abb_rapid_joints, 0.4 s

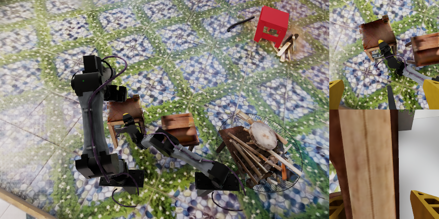R joints 58 191 128 54 28 -82, 414 294 287, 86 50 -14, 15 1 99, 58. L joints 12 77 98 -83 6 12, 276 270 748, 47 -1 -88, -3 -100 0, 93. Camera -183 43 1398, 52 -1 -85, 3 -100 3
T_ROB_R: MoveAbsJ [58.4,190.6,128.1,53.7,28.0,-82.0], vmax, fine, tool0;
T_ROB_R: g_MoveTo 58.5;
T_ROB_L: MoveAbsJ [12.0,77.0,97.5,-83.0,6.3,12.3], vmax, fine, tool0;
T_ROB_L: g_MoveTo 93.0;

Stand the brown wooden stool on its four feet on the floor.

T_ROB_R: MoveAbsJ [59.6,193.6,124.9,59.7,29.1,-82.5], vmax, fine, tool0;
T_ROB_R: g_MoveTo 76.0;
